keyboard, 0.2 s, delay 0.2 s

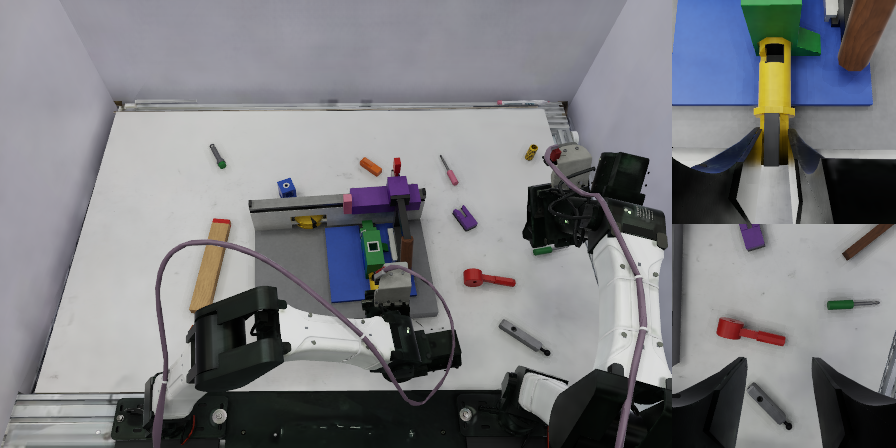R 358 754 446, -13 77 63, 98 1 19, 49. L 81 893 355, -8 49 87, 100 1 9, 20. Camera 954, 0 86 52, 100 0 0

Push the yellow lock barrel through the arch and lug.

L> a1 w5 x20
